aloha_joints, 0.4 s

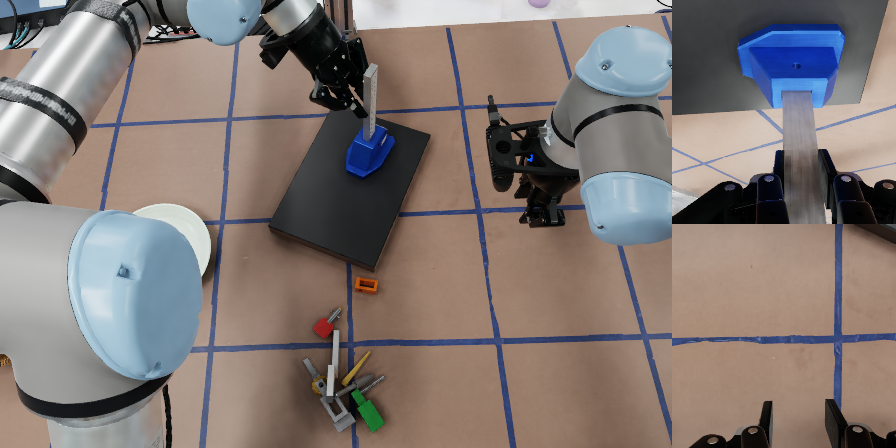R joints 85 -87 114 -119 -91 -94, 488 -280 149, 2 0 -100, 100 -1 2, 40. L joints -100 -137 -53 -95 55 -66, 676 -41 171, -30 -53 -79, 87 -49 1, 26. Camera 171 -20 808, 41 4 -91, -2 -100 -5
[-1.747, -2.383, -0.930, -1.660, 0.953, -1.153, 0.29, 1.488, -1.516, 1.998, -2.076, -1.588, -1.636, 0.45]

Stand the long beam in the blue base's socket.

[-1.747, -2.385, -0.930, -1.659, 0.953, -1.153, 0.04, 1.488, -1.516, 1.998, -2.076, -1.588, -1.636, 0.44]
